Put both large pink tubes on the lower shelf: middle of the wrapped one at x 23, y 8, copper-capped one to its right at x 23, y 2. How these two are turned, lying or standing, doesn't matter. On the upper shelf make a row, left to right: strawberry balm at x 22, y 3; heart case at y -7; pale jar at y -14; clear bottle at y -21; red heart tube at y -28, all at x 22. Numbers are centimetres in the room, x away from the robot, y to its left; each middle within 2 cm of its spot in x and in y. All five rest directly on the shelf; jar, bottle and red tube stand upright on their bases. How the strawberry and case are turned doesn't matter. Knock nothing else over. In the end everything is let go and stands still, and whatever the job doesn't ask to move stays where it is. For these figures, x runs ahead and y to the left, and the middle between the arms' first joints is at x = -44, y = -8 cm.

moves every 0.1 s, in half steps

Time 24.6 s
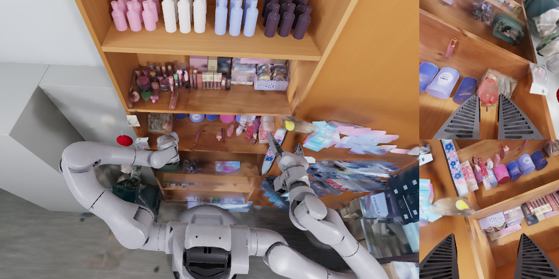C558 R577696372509538592408467522119e628710253 L447772423486571569407513467036e402659333

L540386468504516500500
L539386474502516500500
L537384484502516500500e488450411
L536384490502516500500e496452416
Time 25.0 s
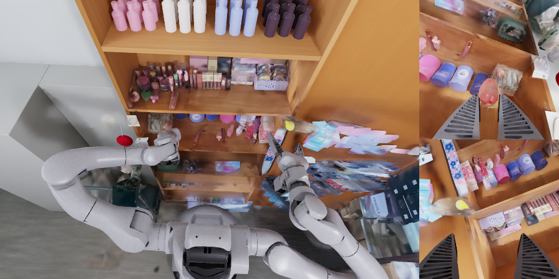C558 R577696372509538592408467522119e628710253 L455752416493572569404513476036e397650317

L538374502506518500500
L538376506506518500500
L539384514504518498500
L541388522502518498500e520470463
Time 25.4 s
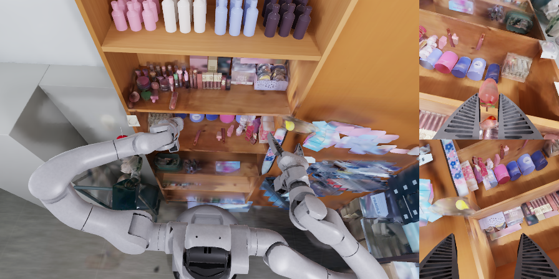C558 R577696372509538592408467522119e628710253 L462729418502571570402514489036e397645307

L546400540504520500500e531468484
L551402556506522502500
L545440560504520500500
L537470560502518500500
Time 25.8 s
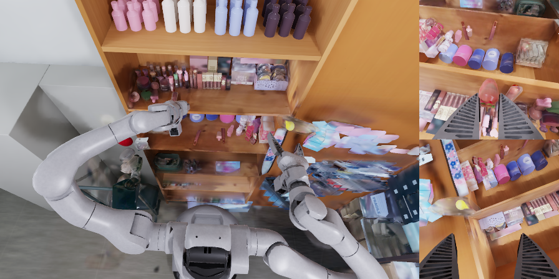C558 R577696372509538592408467522119e628710253 L472713428513569571401515503036e403640307

L535480564502516502500
L520490541502508502500
L518502543502508500500
L525504555504512500500
